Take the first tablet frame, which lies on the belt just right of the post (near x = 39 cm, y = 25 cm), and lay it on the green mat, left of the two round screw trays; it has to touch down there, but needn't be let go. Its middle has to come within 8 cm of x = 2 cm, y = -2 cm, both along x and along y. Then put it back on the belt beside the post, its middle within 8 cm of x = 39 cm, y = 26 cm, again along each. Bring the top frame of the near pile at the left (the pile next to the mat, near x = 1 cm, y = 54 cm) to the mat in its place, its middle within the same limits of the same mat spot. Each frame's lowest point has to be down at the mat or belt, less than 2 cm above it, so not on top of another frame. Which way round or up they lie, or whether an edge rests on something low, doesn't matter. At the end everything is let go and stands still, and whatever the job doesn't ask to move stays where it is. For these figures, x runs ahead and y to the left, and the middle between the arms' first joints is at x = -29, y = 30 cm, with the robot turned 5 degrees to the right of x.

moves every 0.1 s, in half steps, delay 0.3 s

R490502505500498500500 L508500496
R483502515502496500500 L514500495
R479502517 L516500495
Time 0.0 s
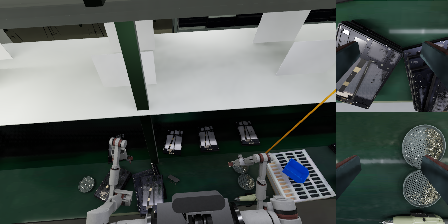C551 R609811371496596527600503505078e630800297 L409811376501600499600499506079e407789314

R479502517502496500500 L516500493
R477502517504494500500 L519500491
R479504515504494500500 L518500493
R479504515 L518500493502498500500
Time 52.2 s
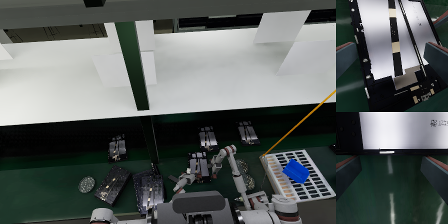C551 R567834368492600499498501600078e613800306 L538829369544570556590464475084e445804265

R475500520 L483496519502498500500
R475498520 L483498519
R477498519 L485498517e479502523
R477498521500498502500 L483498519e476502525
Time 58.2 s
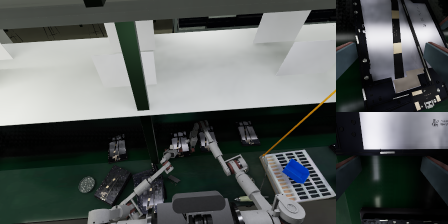C551 R534842423493600498491501600078e583766348 L505838423529570565595474485083e424797305

R494504500 L506500500
R494504500 L506502500
R494502500 L506502500
R496502500 L506500498
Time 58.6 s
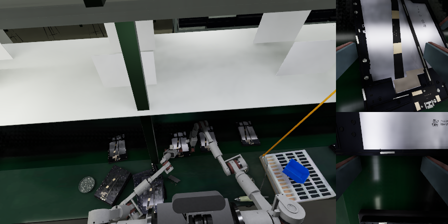C551 R534843423493600498491501600078e583765348 L505839423529570565595474485083e424797305

R496500500 L506498498
R494498500 L506498498e496496508
R494498500 L506498500
R496498500 L504498500
R494500500 L504498498
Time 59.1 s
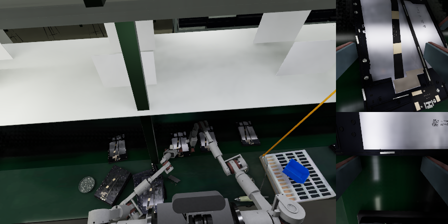C551 R534843423493600499491501600078e582765348 L505839424529569566595474485083e424797305

R494500500 L506498498
R496498500 L506498498
R496498500 L504498498
R504498500 L496498498
R514500501 L486498497
R518498501 L482498497
R522496503 L480494497
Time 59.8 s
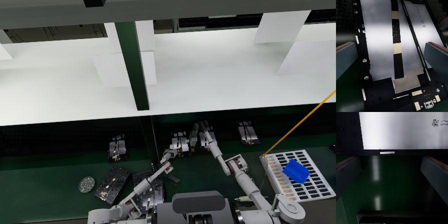C551 R534843424492600499491501600078e583765348 L505839424530569566595474485083e423796306

R512462493 L490468469498500500500
R503424480 L502442440496500500500
R493446478502498504500 L507454448494502496500
R489480479502498506500 L506480468490504493500
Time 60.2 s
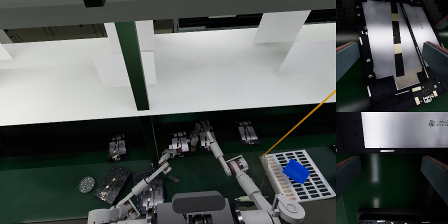C551 R535841423490600499490500600078e584767347 L503836422532569565595472484080e420797305

R489494477500500506500 L499488476490504495500e500502494
R487490477500500508500 L499486476490504495500e502504492
R489490475500500508500 L499484476490502493500
R489492477500500506500 L499488476490502493500
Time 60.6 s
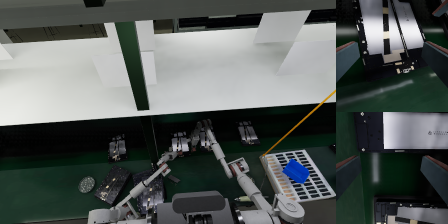C551 R534831418487599499489499599078e586770345 L505829412535571561593468484080e418798302

R489494477498500506500 L499488478490502493500
R489496477498500506500 L499486478492502496500
R487496475500500506500 L501486478492504496500
R487494475500502506500 L501488476490504495500
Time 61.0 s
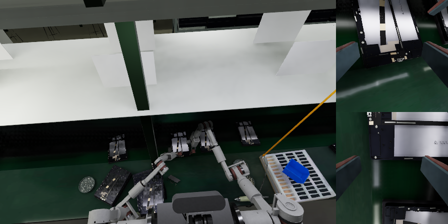C551 R531829413482598499489499599078e587774342 L505826406540574554591462485080e418798302

R487494475500502506500 L499486478490502495500
R487494475500500506500 L499486478492502494500
R491498481500500506500 L499490482494502496500
R489496481500500506500 L497492480492502496500
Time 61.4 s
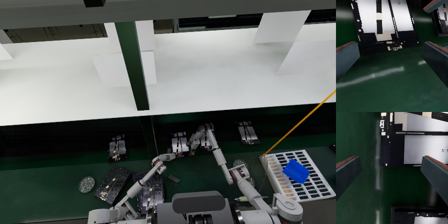C551 R528828408478597498489499599078e587778338 L505824401543577547590458486080e416798302

R487496477500500506500 L499490478490502495500
R487496475500500506500 L497488480492502496500
R488496473498500506500 L499488478492504496500
R487494475498500506500 L497488476490504495500
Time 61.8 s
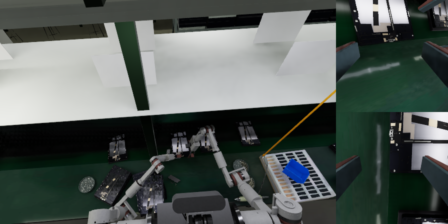C551 R526827404473596498489499599078e588781335 L505822396547578542588454487080e415797302

R487494477500500506500 L497488478490502493500
R489496481500500506500 L497490484494502496500
R491496479500500506500e511510491 L497492484494502496500
R489494477500500506500e511512489 L495492480490502495500
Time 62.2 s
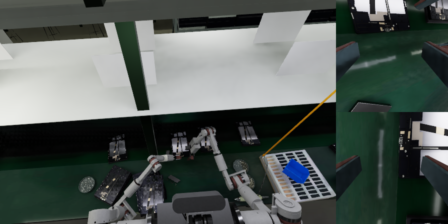C551 R524825399469595497490500599078e588784331 L505819391551578535586450488080e414797303

R489496475500500506500 L493490478490502495500
R487496475500500506500 L493490478492502496500
R485496475498500506500 L493492480492502496500
R487496475498500506500 L495492480490502493500
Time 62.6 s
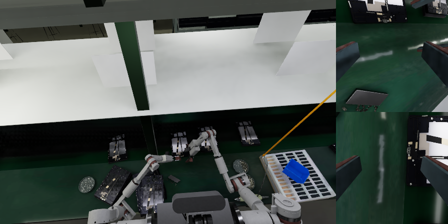C551 R521824394464593497489499599078e588786328 L504818386554579529584446490080e413797302

R491496481500500506500 L495492484492502496500
R489496479500500506500 L491492481492502496500
R487496477500500506500 L489492477492502496500
R485496475500500506500e509512487 L487492477492502496500
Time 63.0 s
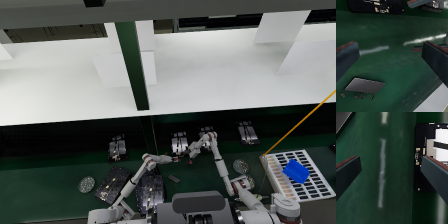C551 R519823389460592496489500599078e588789324 L503816382558578523581442492080e411797302

R485496475500500506500e511510487 L489494475490502495500
R489498477500500506500 L487494475490502495500
R489498477498500508500 L487492475490502495500
R489496479498500506500 L489494481492502496500
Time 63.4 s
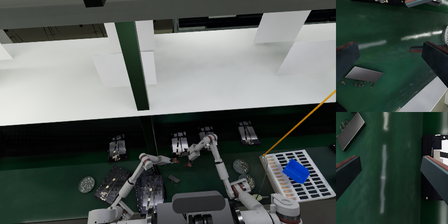C551 R515822384455589495489500599078e589791321 L501814377561577517579439494080e409797302

R489496481500500504500 L487496483494502496500
R487498479500500506500 L483496479492500496500
R487498477500500506500 L481496477492500496500
R489498477500500506500 L483496477492502496500
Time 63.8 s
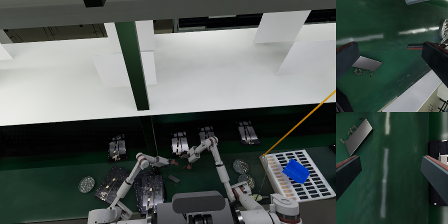C551 R513821379452587495489500599078e589793317 L499813372564576511577436497080e407797300

R489496479500500506500e511508487 L481498479492502496500
R489498479500500506500e511508491 L481498481492500498500
R489498479 L481498479490500497500
R491500483498500504500 L487496483494502496500
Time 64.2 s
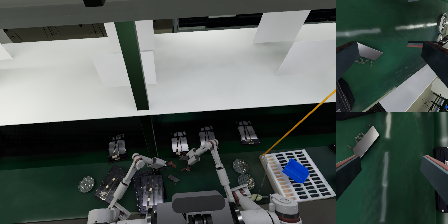C551 R510820375447585494489500599078e589795313 L495812367567574506574433500080e404798298

R489498483 L485498483494502496500
R489498481 L481498481492502496500
R487498479 L479498483492500498500
R487498479500500502500 L479500483492500498500
